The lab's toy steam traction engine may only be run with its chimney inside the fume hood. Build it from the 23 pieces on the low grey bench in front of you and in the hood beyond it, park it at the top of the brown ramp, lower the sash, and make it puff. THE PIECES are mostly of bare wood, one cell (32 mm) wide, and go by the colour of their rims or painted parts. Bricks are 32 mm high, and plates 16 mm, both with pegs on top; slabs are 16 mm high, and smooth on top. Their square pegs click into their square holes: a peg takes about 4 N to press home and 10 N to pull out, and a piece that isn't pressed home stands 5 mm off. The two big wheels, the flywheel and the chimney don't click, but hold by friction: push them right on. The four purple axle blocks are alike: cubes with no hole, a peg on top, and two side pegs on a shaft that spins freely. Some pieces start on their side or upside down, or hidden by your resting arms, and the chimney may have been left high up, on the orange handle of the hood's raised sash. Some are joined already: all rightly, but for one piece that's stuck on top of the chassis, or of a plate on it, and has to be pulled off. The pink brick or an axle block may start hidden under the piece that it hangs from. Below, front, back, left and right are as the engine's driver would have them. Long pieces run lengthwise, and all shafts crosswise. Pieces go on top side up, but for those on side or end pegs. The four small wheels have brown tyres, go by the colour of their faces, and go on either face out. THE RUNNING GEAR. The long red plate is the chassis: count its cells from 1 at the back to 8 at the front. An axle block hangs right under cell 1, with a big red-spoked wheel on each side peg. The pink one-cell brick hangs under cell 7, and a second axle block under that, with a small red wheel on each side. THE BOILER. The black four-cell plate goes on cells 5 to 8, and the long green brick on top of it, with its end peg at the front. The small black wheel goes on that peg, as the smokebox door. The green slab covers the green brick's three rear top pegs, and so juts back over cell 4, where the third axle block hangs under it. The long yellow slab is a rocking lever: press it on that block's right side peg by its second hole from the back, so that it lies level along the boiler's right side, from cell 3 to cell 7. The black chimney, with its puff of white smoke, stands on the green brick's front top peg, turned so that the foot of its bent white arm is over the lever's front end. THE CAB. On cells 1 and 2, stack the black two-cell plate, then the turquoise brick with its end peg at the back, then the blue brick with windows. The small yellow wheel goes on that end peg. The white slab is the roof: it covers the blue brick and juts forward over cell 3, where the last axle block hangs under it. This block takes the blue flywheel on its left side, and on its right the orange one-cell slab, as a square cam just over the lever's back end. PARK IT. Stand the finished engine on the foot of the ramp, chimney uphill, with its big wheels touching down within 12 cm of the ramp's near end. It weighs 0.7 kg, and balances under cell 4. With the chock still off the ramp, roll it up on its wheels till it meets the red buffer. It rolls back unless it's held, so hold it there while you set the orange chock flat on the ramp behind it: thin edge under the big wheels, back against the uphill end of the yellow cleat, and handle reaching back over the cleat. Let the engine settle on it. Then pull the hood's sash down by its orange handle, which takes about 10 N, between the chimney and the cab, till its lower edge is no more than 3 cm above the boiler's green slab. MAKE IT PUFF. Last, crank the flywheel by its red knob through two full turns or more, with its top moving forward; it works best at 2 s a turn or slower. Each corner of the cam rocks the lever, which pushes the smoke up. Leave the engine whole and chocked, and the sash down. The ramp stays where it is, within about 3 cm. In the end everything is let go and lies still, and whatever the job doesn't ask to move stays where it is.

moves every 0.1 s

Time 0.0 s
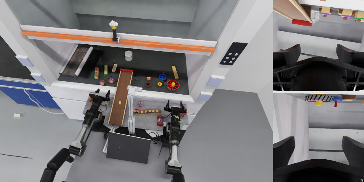C554 R577750403515509599401501515086 L437749428527506596404514526086

R501484507495500501472 L502486506495500501471
R503469513489500502472 L504472512490500503471
R505455524486501502485 L507460521487500504485
R506450533486501502500 L509454528487500504500
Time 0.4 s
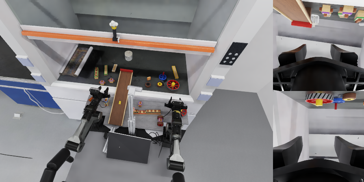C554 R578742407515522596401500515058 L438742432526518595404513524057

R506460538487500502500 L511462532487500504500
R505469539488500502500 L511470533488500503500
R505475537489500502500 L510476531490500503500
R500479536491500506500 L511479534490500503500
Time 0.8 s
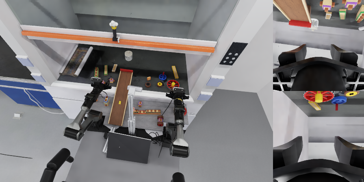C554 R579733419514537592401498515058 L441733442525533591403513522057

R495481536493500510500 L512481537490501503500
R493484532495500512500 L513482536491501502500
R487485526497500515500 L521495519493507504500
R480486520498500518500 L529507503493513506500
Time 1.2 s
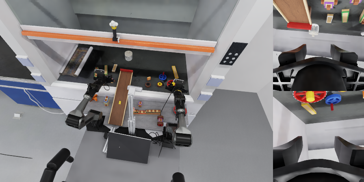C554 R576730429508546588402486516058 L446732451526546585403510524057

R484488512500500515500 L524508496495511505500
R482489509500501516500 L526507491496513505500
R478490509499501518500 L530508488496515505500
R483489506500501515500 L524505490498513504500
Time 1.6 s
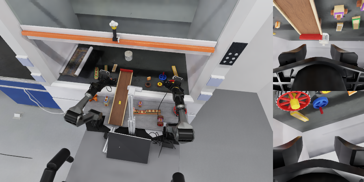C554 R570731433499551586407468518058 L454738449534554577407505537057

R482492505499501515500 L526507487497514505500
R478496505497501517500 L529510484496517505500
R472501504494501520500 L534515478495520507500
R470504503493502522500 L535517475495521507500
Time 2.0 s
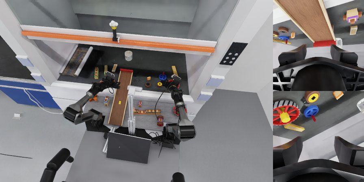C554 R562733435491555583416452523058 L463743444544560567416500554057

R470507500491502521500 L534517472495521507500
R470508499490502521500 L532518470494521507500
R469508497489503520500 L531517468494522506500
R468508495489503520500 L530517466494522506500
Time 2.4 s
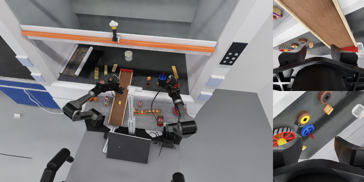C554 R552739435481563575430438534058 L472749436552567553431497572057

R468509493488504519500 L529517464494523506500
R468509492487504519500 L527516462494523506500
R468509491486504518500 L525516459494523505500
R468509489486504518500 L523515457494523505500
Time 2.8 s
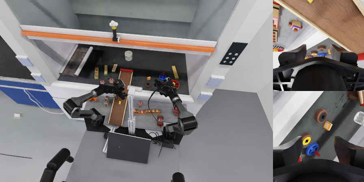C554 R542745433471570566445432549058 L481755425558573536452495587057

R468509487485505517500 L521515456494523504500
R467509486484505516500 L520514455494523504500
R467509483483505515500 L517514452493524504500
R468509482482505515500 L515514451493524504500
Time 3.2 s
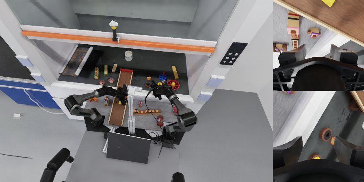C554 R532751429464576554461435565058 L487760414561577519475496597057

R469508480482506514500 L512518451492522505500
R469508478481506513500 L510522452491521505500
R478503483487504509500 L506517463492514504500
R479504481486504508500 L507519473493509503500
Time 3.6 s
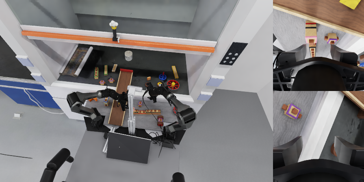C554 R524756425458580543474444579058 L490768403558581505494498600057

R476506477483504509500 L510523481494504502500
R474511472479505509500 L509516486494502500500
R474514468477506508500 L505506488495502499500
R477517466477506506500 L503498489495502499500
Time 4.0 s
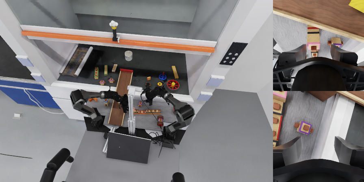C554 R516761418455584530485460590058 L492773402557582503496499600057

R479518463476506504500 L501497488495502499500
R482520460475506502500 L501497488495502500500
R485522457474506501500 L501496488495502500500
R491514466481504501500 L500497489496502500500
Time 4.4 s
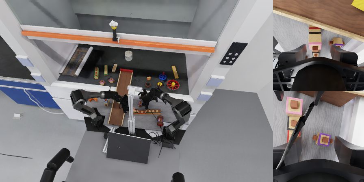C554 R510769410456588515495481598058 L492773401557582501497501600057

R493512467482503500500 L500497492497501499500
R493511467483502500500 L501496495
R494512466483502499500 L501496498
R495509469485501499500 L500498499
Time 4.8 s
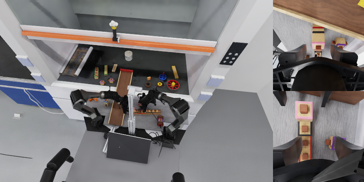C554 R508775405457590507501493600058 L492773399557582499497503600057

R496508474488500500500
R496506478491499500500
R497506480492498500500
R497504483493498500500
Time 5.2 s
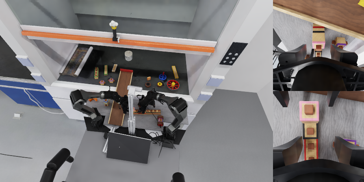C554 R507779403458591503503498600058 L492773399558582499497504600057

R497503483494498501500
R497502483494498501500
R497502483494498501500
R498500484494497501500
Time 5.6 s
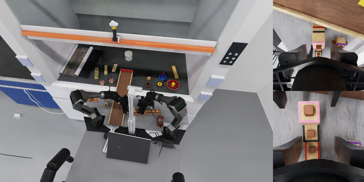C554 R505781402458591502504500600058 L492773399558582499497503600057

R499498484495497501500
R500495484495496501500
R500494484495496501500
R501494484495496501500
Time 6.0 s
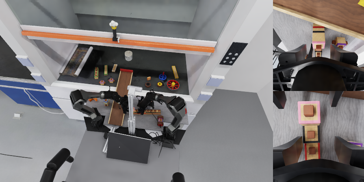C554 R505782402458591502504500600058 L492773399558582499497503600057

R501494484495496501500
R501494486496496500500
R501494488497497500500
R501496492
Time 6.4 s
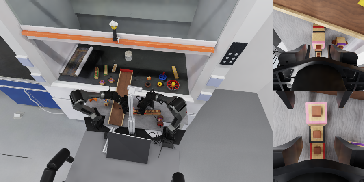C554 R505781399457590498502503600058 L492773399558582499497503600057

R501498496
hold
hold
hold
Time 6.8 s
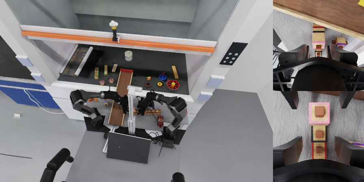C554 R505781399457590497501503600058 L492773399558582499497503600057

hold
R497505501 L503505500
R494509501 L505511499499500501500
R492513502 L507515499
R493515502 L507517498
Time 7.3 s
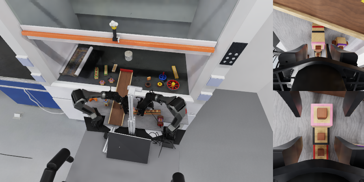C554 R504782398458591496501504600058 L494774400558581499497504600057

R493515503 L506515498
R496510503 L503511498
R496510503 L502510498
R496510502 L502510497
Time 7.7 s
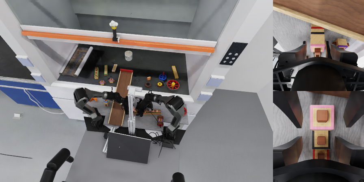C554 R503785398458590496501504600058 L496777400558581499496504600057

R495512502 L503511497
R497509503 L502510496
R497508503 L501509496
R497508502 L501509496
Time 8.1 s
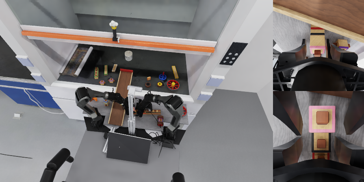C554 R502787398458590496501504600058 L497779400559581500496504600057

R498507502501501500460 L500508496499502502460
R499506503501501500460 L499507497499502502460
R499504502500500500473 L498505496499502502473
R500504500499500500485 L498505497500501501485
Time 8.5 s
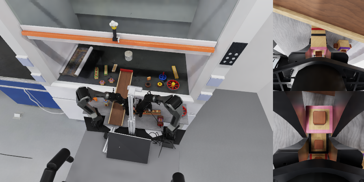C554 R501788399457590498502503600031 L498779399558581499497504600031

R500504500500500500485 L498504498499501501485
R499504500500499500485 L498504498500501502485
R499504500 L498505498
R500504500 L498505498
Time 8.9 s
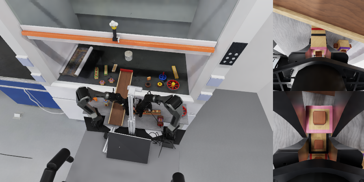C554 R501788399457590498502503600031 L498779399559581499497503600031

R500504500 L498504498
R500504500 L498504499
R500504500 L498504499
R500504500 L498504499
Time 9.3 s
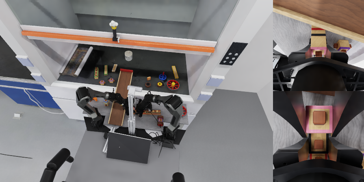C554 R501788399457590498502503600031 L498779399558581499497503600031

R500504500 L498504499
R500504500 L498503499
R500503499 L499503499
R500503499 L499503499
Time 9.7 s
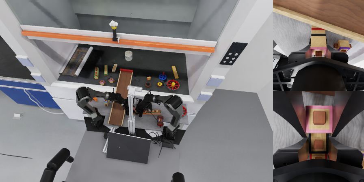C554 R501788399457590498502503600031 L498779399558581499497503600031

R500503499 L498503499
R500503499 L498503499
R500503499 L499503499
R500503499 L503496501500500499490
R500503499 L506489504501499496490
R500503499 L509485506502498495490
R500503499 L512480508503498493490
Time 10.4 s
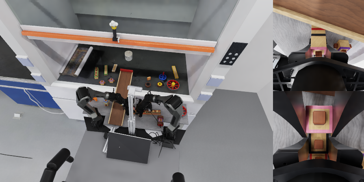C554 R501788399457590498502503600031 L498779399558581499497503600031

R500503499 L515475510503498492490
R500503499 L514476510503498492490
R500503499 L514477509503498492490
R500503499 L514477509503498492490
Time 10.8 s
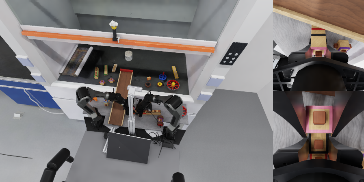C554 R501788399457590498502503600031 L498779399558582499497503600031

R500503499 L514477509503498492490
R500503499 L514477509503497492490
R500503499 L514477509503498492490
R500503499 L513478509503498492490
R500503499 L513479508503498493490
R500503499 L512480507503498493490
R500504498 L512481507502498494490
